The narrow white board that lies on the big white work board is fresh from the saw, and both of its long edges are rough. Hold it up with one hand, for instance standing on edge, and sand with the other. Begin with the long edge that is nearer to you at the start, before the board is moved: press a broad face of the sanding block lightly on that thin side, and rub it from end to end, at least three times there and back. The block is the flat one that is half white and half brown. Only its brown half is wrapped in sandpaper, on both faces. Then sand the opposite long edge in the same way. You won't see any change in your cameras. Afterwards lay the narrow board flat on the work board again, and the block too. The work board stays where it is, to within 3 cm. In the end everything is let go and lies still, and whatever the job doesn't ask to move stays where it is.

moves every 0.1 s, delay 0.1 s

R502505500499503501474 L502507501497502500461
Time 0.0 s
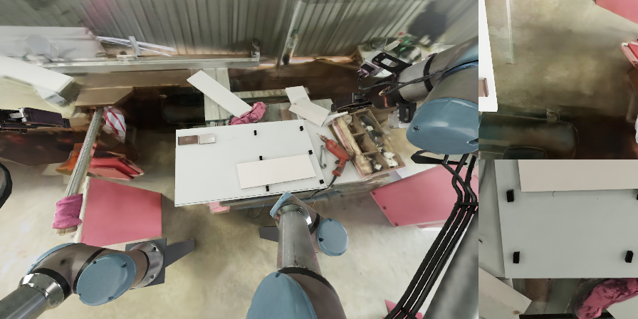C565 R593587340494587548401501487088 L387586311492587549401501483087

R504509499498505501474 L504513503494504500461
R510522498496512503474 L509533505487510500461
R516533497493518505490 L513549507480515499490
R524550496490527507484 L519573507470522496474
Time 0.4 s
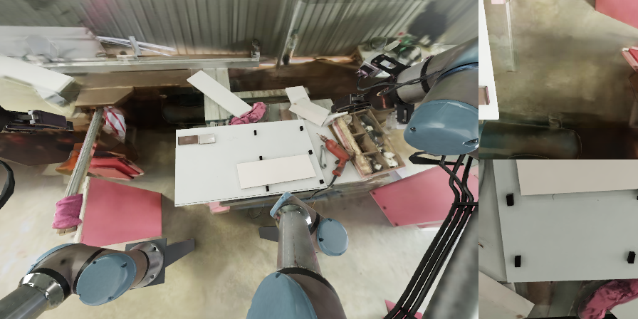C565 R593589339495588547400499491070 L388589312494589545401500486066

R530562494488534509500 L523592505462528492490
R535574493486540511500 L527604500458532485500
R538581492484544512500 L529610494455533479500
R540585491483547512500 L530608488457532472500
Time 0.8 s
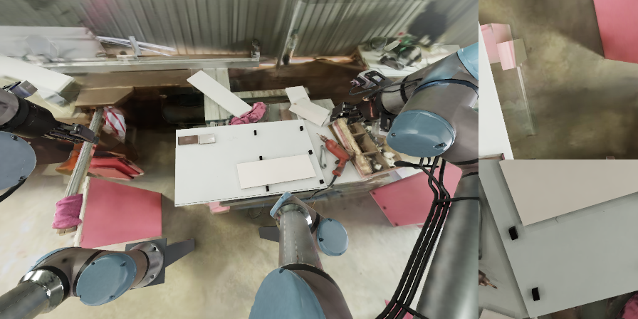C565 R600602338500592539402493517061 L393609313505598518400504508048

R540587491483548513500 L530604484459530466500
R541588491482548513500 L530595483463525460500
R541588491482549513500 L529588482466520455500
R541589490482549513500 L528580484471514451500
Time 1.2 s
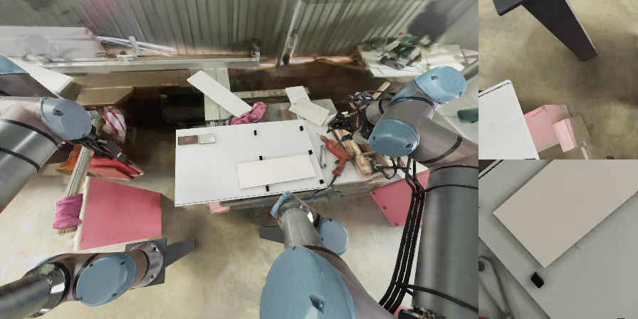C565 R610623336502597525417488554061 L401635310529593479410534526048

R540589490482549513500 L527574487475508448500
R539588490483547512500 L525568492480501447500
R537587491483546512500 L522565497484495447500
R531585492485540510500 L518562503488488448500
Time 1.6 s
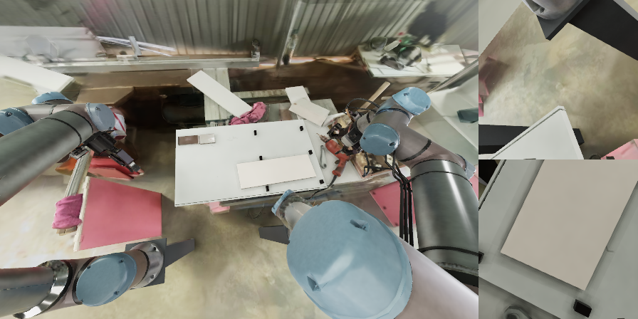C565 R619644334498599511447490584061 L407654306560566455435573521048

R525582493487535509500 L514561508491482450500
R516578495490526507500 L509560512494478455500
R509573497493519505500 L504558515496475460500
R502564498496512503500 L500555515498474468500
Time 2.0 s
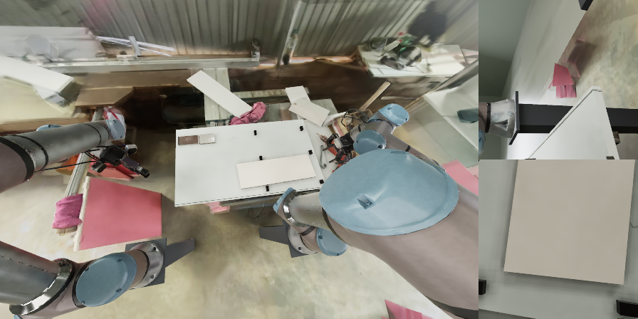C565 R626664333492600501475497597061 L411668307586531459469595507048

R498555499498507502500 L497552514499475473500
R497542500499504501500 L496545512499477480500
R496532500 L495540510499480484500
R497520500 L496531508499484489500
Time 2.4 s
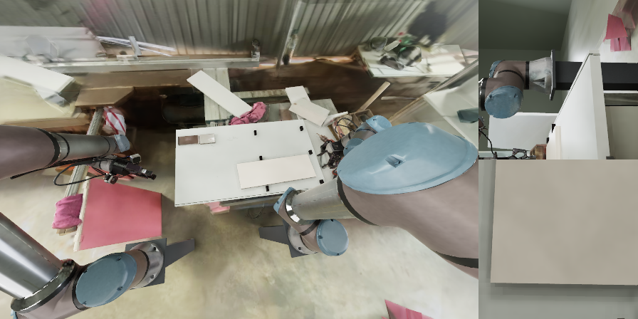C565 R626677333490600499482499598061 L411680310597508478492600501048

R498512500 L496523506500488492500
R499507500 L498515504500493495500
R499504500 L498509502500496497500
R499502500 L499505501
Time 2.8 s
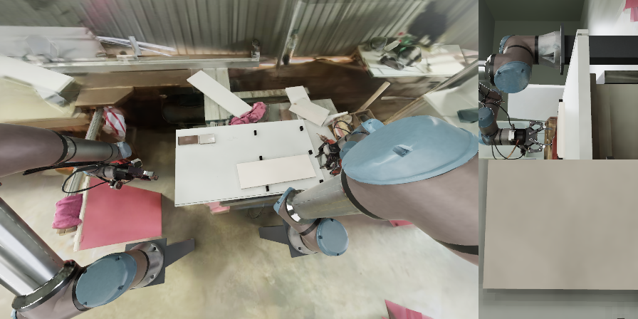C565 R626681333490599499483499599061 L410686312599500488500600501048

L499503501
hold
hold
hold
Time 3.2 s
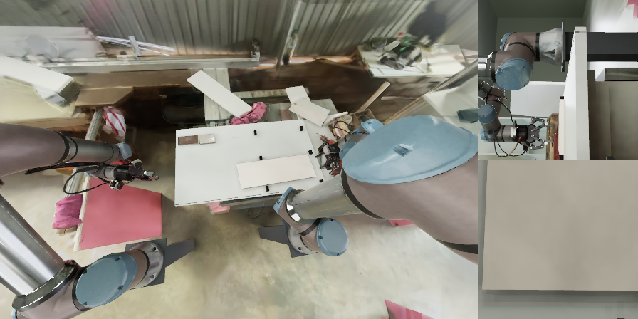C565 R626681333490599499483499599061 L410687312599499489501600501048

hold
R500503500
R499506500
R498513500
R498520500
R494522499
R491522498
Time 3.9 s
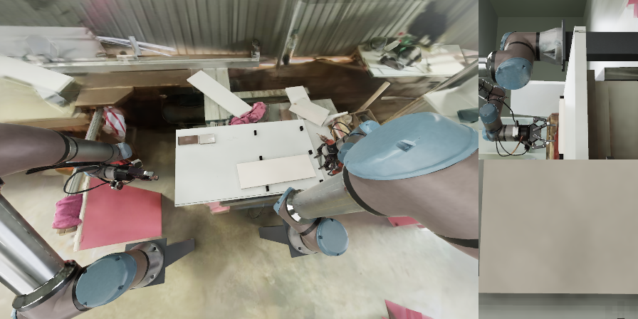C565 R625684333490599499483499599061 L410687312599499489501600500048

R484517496
R478512495
R468507492500501500500
R461504489
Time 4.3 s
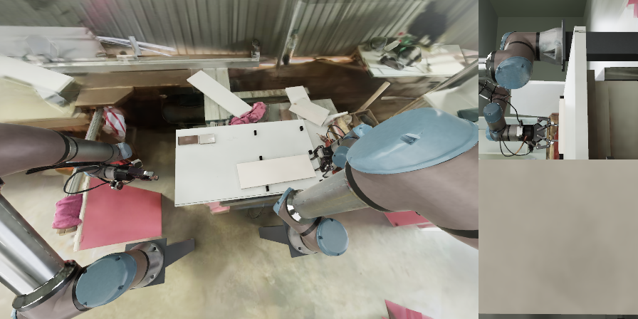C565 R622689332490599499483499599061 L410687312599499489501600500048

R452501486
R445500484500502500500
R440500483
R437500483500503500500
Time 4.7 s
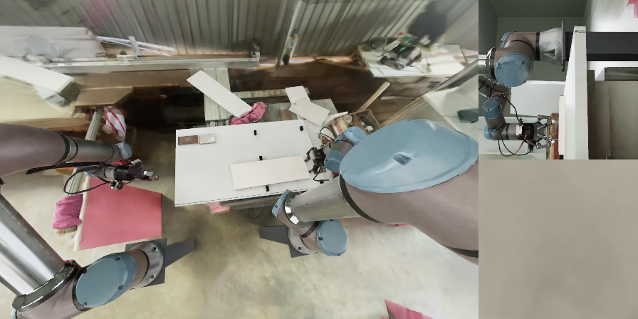C565 R611689329490599499484499599061 L410687312599499489501600500048

R435500484
R435500485
R434499486500502499500
R434499486500502500500
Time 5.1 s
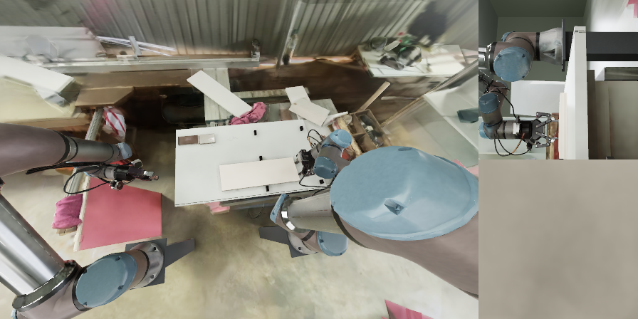C565 R595689325490599499486500599061 L410687312599499489501600500048

R433499487500503500500
R433500488
R433500488
R433500489500502500500
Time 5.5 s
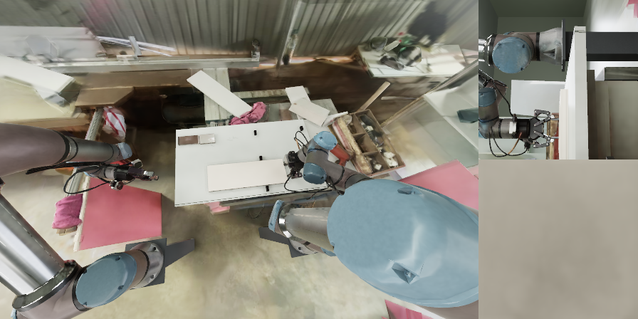C565 R579689322490599499488500599061 L410687312599499489501600500048

R433500490501502500500
R433499491501503500500
R433500491500503500500
R432500491500503500500
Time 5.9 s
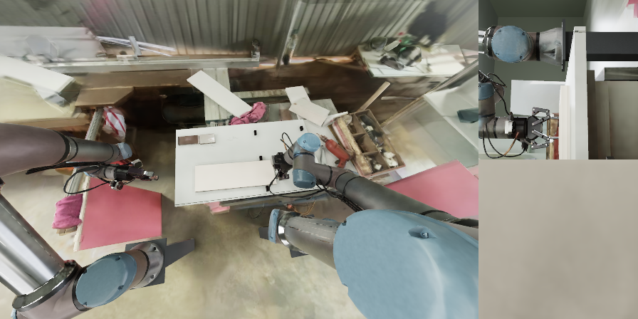C565 R563690320490599499490500599061 L410688312599499489501600500048

R433499490500504500500
R432499487500505500500
R433500483500506500500
R434500480500507500500
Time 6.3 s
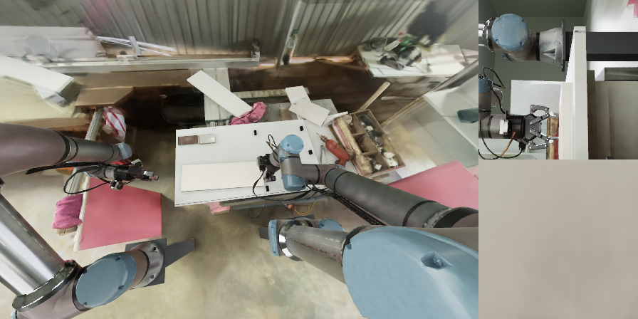C565 R547690318490599499493500600061 L410688312599499489501600500048

R439500480500507500500
R444500482501507500500
R456499486501505500500
R466499490501504500500
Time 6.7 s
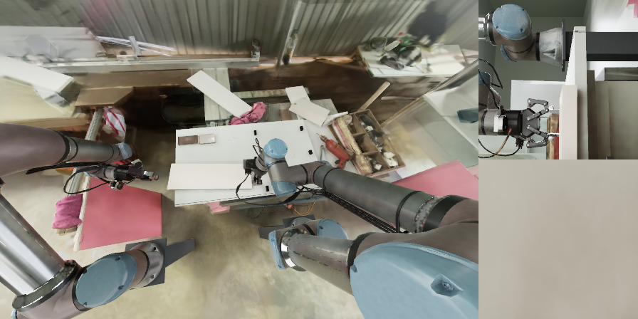C565 R532690313490599500499500600061 L410688312599499489501600500048

R478499494
R487499497
R493499499
R497499501
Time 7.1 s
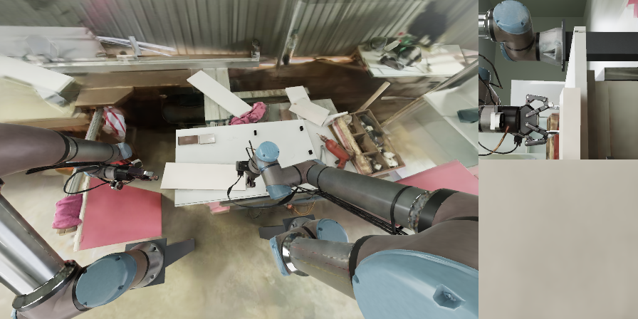C565 R526690311490599501501499600061 L410687312599499489501600500048

hold
hold
hold
hold
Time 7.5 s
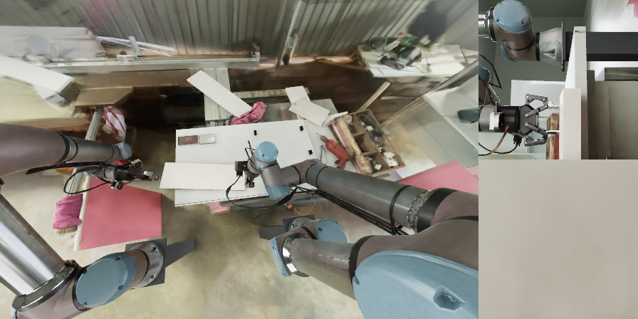C565 R525690311490599501502499600061 L410687312599499489501600500048

hold
hold
hold
hold
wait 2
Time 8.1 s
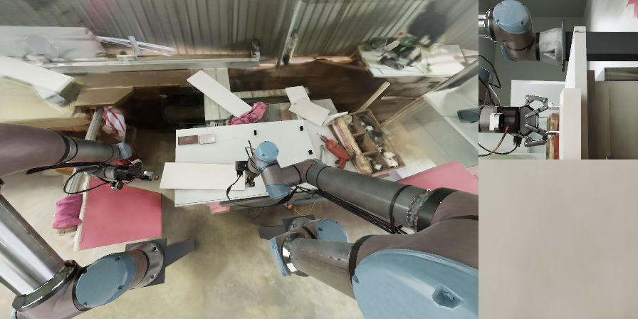C565 R525690311490599501502499600061 L410687312599499489501600500048

hold
R501495499
R502491499
R500481503500500501526
R498472508500499502526
R483469522499498505526
R469468534499497507526
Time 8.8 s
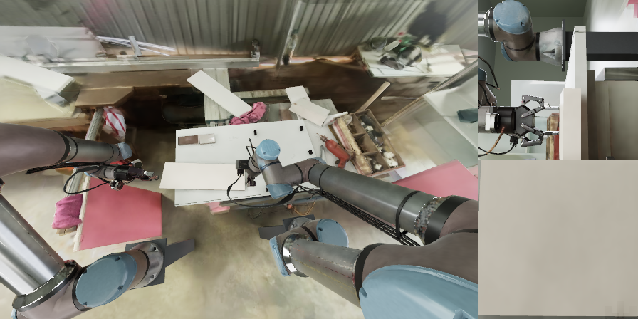C565 R526686312489599501501499600067 L410687312599499489501600500048

R454471548499496510516
R443474557499495512500
R435477563499495514500
R431478566499495515500
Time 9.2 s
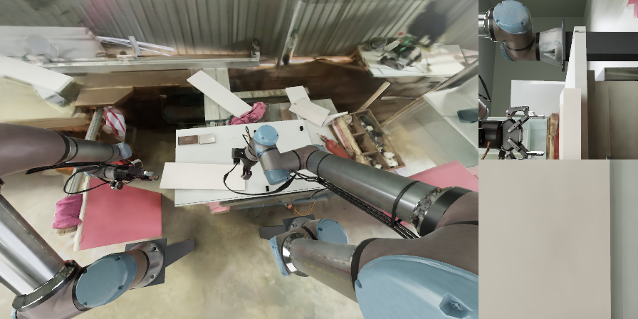C565 R516679322482598500499500600087 L410687312599499489501600500048

R429484567499495515500
R429490567498494515500
R430499566498494515500
R431507565498494515500
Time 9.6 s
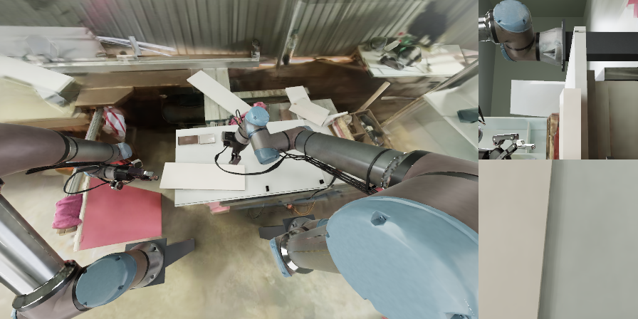C565 R500674339470595498494500600087 L410687312599499489501600500048

R432513564499494514500
R432516564499495514500
R434518562499495514500
R435519560499495514500
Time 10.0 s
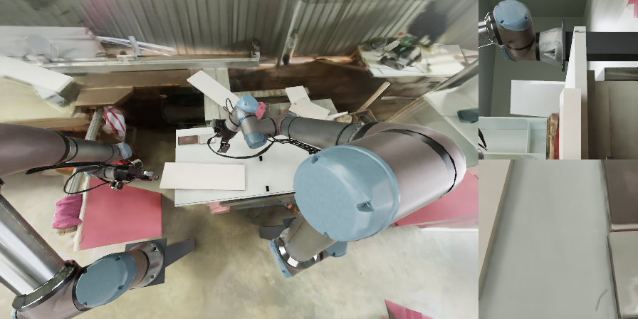C565 R484676354459591495490500599087 L410687312599499489501600500048

R446516550499496512500
R456514541499496509500
R470510527499497506500
R481507516500498504500
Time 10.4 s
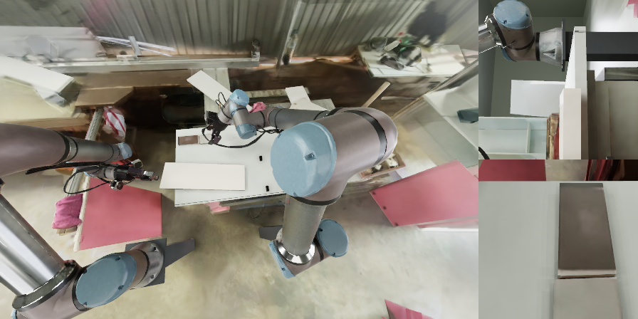C565 R471680367450586493486500599087 L410687312599499489501600500048

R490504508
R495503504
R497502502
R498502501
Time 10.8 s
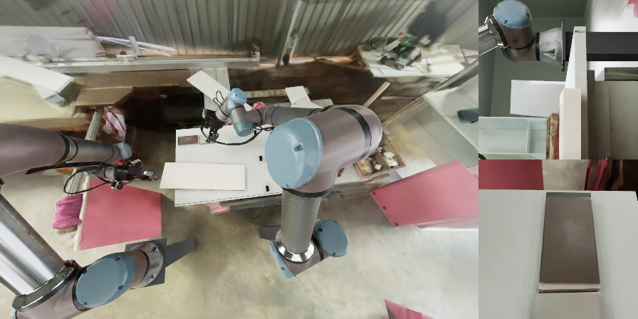C565 R468681370448585493485499599087 L410687312599499489501600500048

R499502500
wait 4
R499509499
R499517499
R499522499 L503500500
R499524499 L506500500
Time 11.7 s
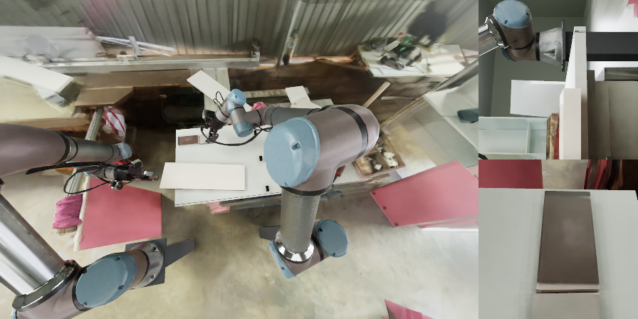C565 R467682370448585493485499599087 L410687312599499489501600500048

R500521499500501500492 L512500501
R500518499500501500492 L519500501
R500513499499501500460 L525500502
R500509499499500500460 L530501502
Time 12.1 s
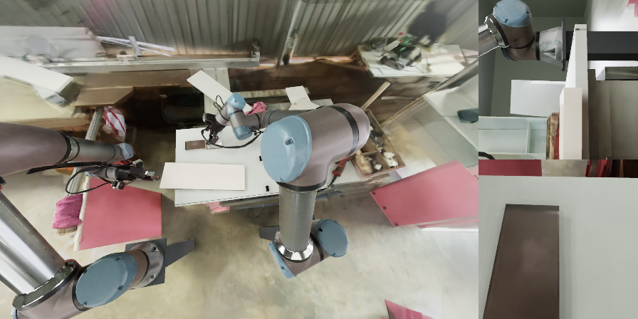C565 R467688370448585493485499599085 L412687312599499490501600500048

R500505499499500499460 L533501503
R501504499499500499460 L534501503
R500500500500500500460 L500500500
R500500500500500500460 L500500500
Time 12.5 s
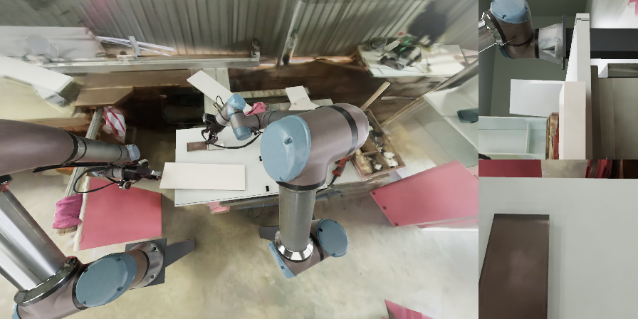C565 R467687370447585493485499599065 L420688313599499490501600500048

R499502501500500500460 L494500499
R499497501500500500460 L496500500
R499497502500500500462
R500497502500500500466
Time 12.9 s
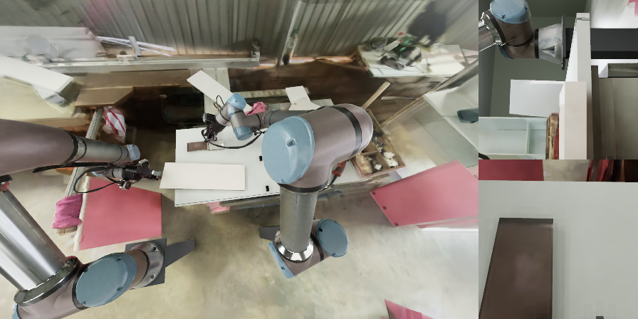C565 R467686369447584493485499599029 L419688313599499489501600500048

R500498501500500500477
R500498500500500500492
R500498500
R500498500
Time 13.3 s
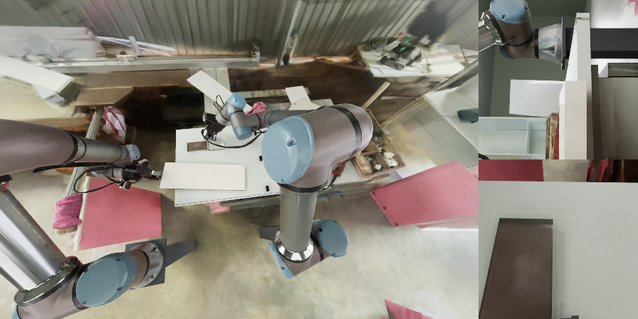C565 R467686369447585492485499599000 L419687313599499489501600501048

R500495501500500500538
R500491501500500500538
R503486499500500500540
R505481498501500500540
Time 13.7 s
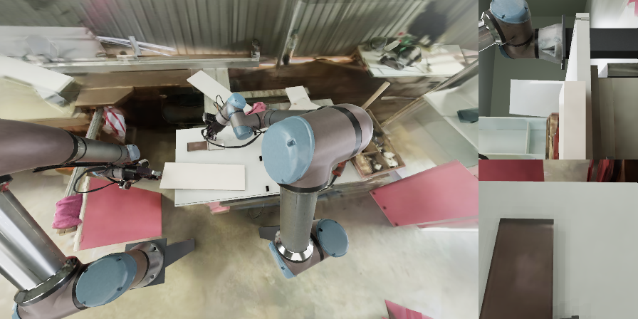C565 R467686369447585492485500599005 L419688313599499489501600500048

R506482498501500500540
R510485495500501500540
R513488493500501500540
R516491491500501500540
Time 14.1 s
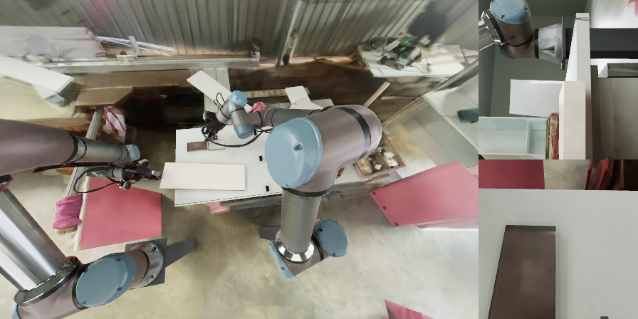C565 R468682369447585493485499599044 L419688313599499489501600500048

R517492491500500500540
R516493491500500500528
R514494492500500499514
R513496492500500499508
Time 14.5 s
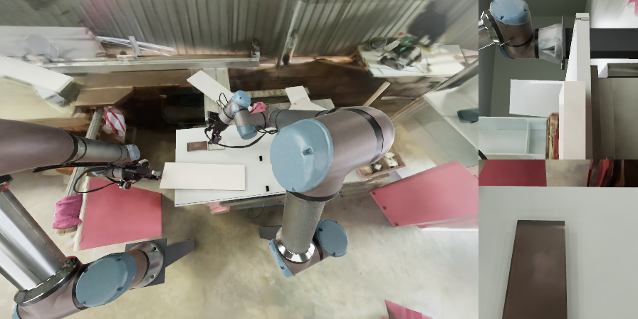C565 R472680366447585493485499599082 L419688313599499489501600500048

R512497493
R512499493
R511499494
R510500495
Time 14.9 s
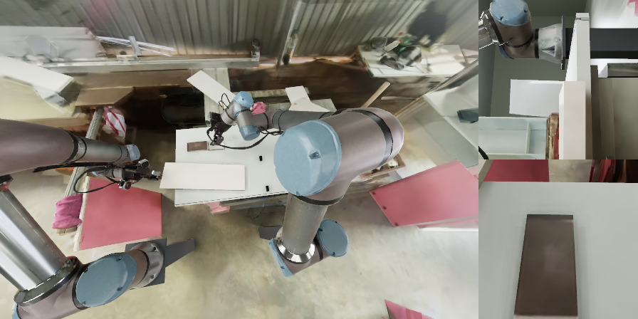C565 R474679365448585493485500599087 L419688313599499489501600500048

R509499495
R509499496
R508499496
R507499497
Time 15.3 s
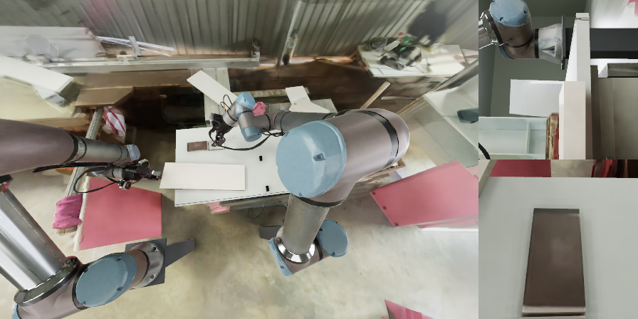C565 R477679363448585492485500599087 L419688313599499489501600500048

R506499497
R506499498
R505499498
R505499498
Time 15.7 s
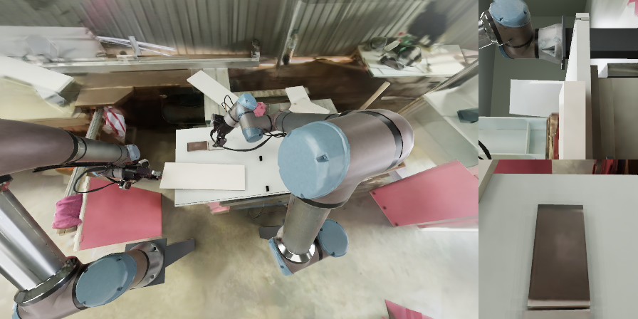C565 R478680362448585492485500599087 L419688313599499489501600500048

R504499499
R504499499
R503500499
R503500498
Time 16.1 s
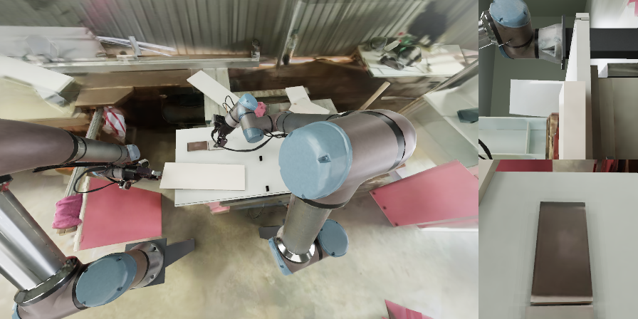C565 R479680362448585492485500599087 L419688313599499489501600500048

R504500498
R504500498
R504500498
R504500499
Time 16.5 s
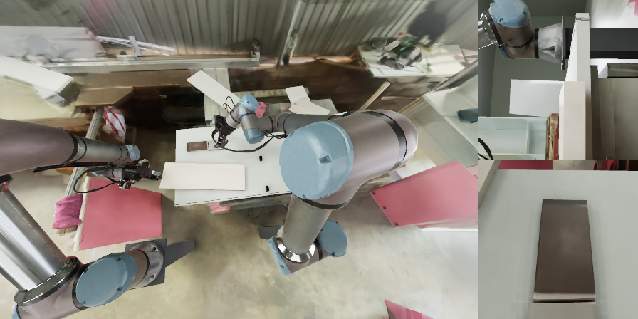C565 R480680361448585492485500599087 L419688313599499489501600500048

R504500499
R503500499
R502499499
R502499500
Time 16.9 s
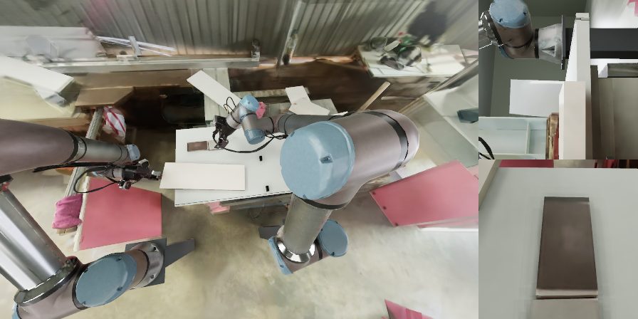C565 R480680361448585492485500599087 L419688313599499489501600500048

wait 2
R501507500
R501516500
R500521500 L501500500
R500526500 L502500500
R500523500500501500491 L505500500
